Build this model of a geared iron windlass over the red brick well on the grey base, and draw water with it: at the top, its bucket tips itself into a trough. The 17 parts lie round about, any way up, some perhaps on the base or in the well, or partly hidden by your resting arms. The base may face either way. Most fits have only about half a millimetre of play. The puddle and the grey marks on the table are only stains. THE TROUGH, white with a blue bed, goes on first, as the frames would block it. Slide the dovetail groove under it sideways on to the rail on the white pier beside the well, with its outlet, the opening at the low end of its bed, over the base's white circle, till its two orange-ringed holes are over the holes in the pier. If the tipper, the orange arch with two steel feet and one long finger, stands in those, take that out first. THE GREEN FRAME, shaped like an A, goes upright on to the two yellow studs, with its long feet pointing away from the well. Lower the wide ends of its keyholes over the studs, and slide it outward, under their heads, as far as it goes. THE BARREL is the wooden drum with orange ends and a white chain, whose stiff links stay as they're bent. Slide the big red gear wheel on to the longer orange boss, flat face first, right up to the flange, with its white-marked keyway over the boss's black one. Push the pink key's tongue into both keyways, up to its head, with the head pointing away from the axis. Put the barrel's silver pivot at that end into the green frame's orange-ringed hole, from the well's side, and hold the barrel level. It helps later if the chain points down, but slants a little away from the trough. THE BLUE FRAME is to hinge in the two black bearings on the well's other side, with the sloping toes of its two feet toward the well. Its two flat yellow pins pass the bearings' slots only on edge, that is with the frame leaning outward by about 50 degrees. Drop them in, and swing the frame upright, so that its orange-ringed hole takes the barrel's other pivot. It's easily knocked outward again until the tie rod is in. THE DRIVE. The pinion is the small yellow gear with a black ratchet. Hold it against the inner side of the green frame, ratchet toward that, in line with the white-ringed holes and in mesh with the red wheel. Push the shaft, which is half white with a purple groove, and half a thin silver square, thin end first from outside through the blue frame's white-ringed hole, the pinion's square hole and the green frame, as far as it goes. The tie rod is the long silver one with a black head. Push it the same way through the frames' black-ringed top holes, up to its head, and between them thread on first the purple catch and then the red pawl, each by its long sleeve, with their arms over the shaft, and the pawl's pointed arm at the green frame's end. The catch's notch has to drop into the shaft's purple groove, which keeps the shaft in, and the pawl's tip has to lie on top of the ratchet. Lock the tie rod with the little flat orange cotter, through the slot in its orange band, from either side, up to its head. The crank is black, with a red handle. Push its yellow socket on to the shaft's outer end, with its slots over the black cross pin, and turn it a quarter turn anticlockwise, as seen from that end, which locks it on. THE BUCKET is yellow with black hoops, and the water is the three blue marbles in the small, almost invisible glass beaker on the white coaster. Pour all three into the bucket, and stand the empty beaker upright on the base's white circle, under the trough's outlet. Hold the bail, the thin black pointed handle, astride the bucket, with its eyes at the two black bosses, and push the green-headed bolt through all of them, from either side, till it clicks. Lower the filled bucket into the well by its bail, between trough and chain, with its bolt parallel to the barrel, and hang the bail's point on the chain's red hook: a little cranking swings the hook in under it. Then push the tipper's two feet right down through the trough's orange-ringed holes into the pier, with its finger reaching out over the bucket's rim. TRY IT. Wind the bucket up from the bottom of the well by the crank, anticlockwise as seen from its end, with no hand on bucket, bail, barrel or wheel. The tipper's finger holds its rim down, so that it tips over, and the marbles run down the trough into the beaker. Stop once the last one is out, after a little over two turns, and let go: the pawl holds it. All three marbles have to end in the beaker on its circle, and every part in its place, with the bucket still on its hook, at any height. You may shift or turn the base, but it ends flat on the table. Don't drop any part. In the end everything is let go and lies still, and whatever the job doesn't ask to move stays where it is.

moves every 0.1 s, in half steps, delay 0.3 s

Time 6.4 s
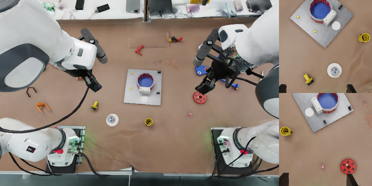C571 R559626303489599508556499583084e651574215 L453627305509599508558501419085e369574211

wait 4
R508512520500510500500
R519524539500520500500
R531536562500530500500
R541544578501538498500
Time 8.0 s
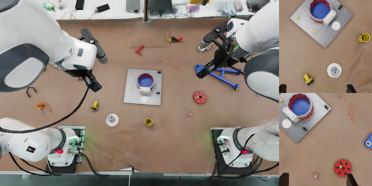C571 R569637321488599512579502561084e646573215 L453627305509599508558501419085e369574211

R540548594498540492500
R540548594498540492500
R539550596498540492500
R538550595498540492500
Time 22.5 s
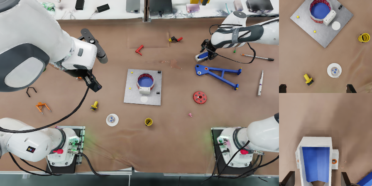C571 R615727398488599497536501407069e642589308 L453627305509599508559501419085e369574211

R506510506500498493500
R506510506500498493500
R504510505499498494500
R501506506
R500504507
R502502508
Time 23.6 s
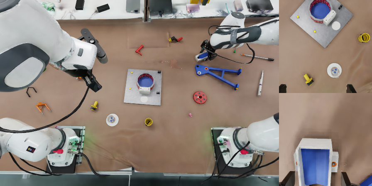C571 R615728398490599497538501407069e641589309 L453627305509599508559501419085e369574211

hold
hold
hold
hold
hold
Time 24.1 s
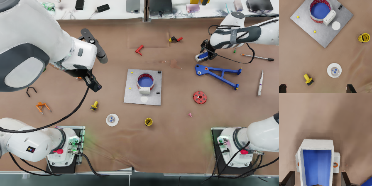C571 R615728398490599497538501407069e641589309 L453627305509599508559501419085e369574211

hold
hold
hold
hold
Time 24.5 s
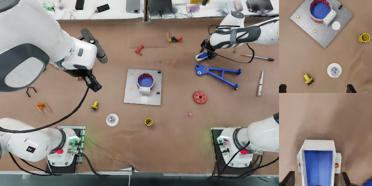C571 R615728399490599497537501407069e641590310 L453627305509599508559501419085e369574211

hold
hold
hold
hold
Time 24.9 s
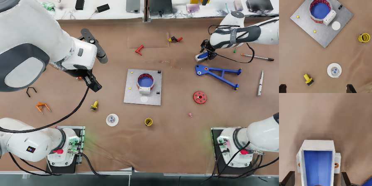C571 R615728399491599496537500407069e641590310 L453627305509599508559501419085e369574211

R501500498501500498460
R501500498501500498460
R501500498500500500460
R498498499502500501460
R501498498502500501460
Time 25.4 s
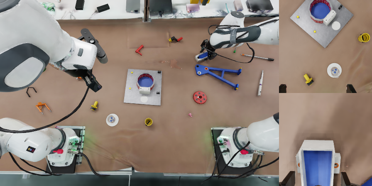C571 R615728398491600496537500407061e641590310 L453627305509599508559501419085e369574211

R501500498502500501460
R499500497502500501460
R501498498
R499498497
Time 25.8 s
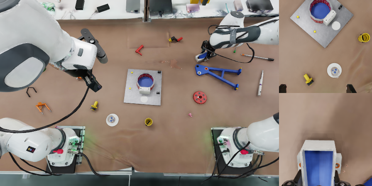C571 R615728398491600496537500407044e641590310 L453627305509599508559501419085e369574211

R499500497
R501500498
R499500497
R499500497
R501500498
R501500498
R499480497
R499460497
R486440486502496501490
R472422469499490502490
R452420449498482503490
R440426431498476503490
R436438416498472506490
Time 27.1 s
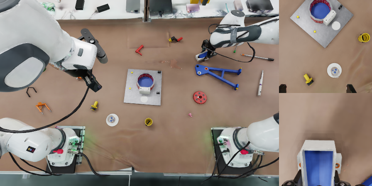C571 R615726399491600496538500407044e640589308 L453627305509599508559501419085e369574211

R454456428498478506490
R456464425498478506490
R454468421498476506490
R442468413497472508490
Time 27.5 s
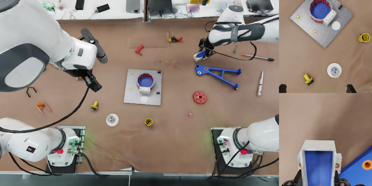C571 R606717393492600494547498412044e638584303 L453627305509599508559501419085e369574211

R452472427497476508490
R452472424497476508490
R450474421498474506490
R442474413497470508490
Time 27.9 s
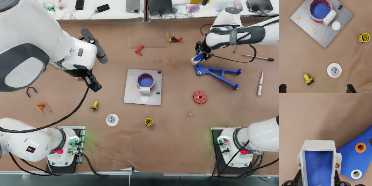C571 R600715386492599492555498417044e637581299 L453627305509599508559501419085e369574211

R455476427498478506490
R454478426498476506490
R452480424498474506490
R443480416497472508490
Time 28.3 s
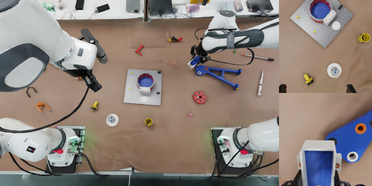C571 R591713376492599489567497425044e634578295 L453627305509599508559501419085e369574211

R456482429498478506490
R454482428498476506490
R454484426498474506490
R445484417496472507490
